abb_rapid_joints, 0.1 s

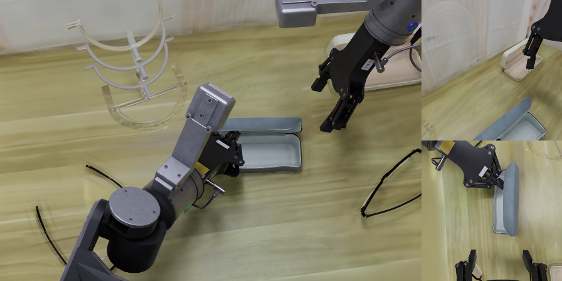R joints 90 45 -107 -73 42 30 73, 436 -173 150, -21 38 -90, 95 -12 -28, 70. L joints 1 8 29 -104 3 41 -19, 437 -44 76, 60 -57 -56, -69 -72 0, 0. Camera 110 41 850, 39 -6 -92, -16 -99 0
T_ROB_R: MoveAbsJ [90.3,44.7,-107.4,-73.4,41.8,29.9,72.8], vmax, fine, tool0;
T_ROB_R: g_MoveTo 69.6;
T_ROB_L: MoveAbsJ [1.3,8.3,29.2,-103.7,3.1,40.5,-18.7], vmax, fine, tool0;
T_ROB_L: g_MoveTo 0.0;

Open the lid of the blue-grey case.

T_ROB_R: MoveAbsJ [90.4,44.7,-107.5,-73.4,41.9,29.9,72.8], vmax, fine, tool0;
T_ROB_R: g_MoveTo 70.1;
T_ROB_L: MoveAbsJ [2.1,9.0,28.9,-105.7,3.0,41.5,-18.9], vmax, fine, tool0;
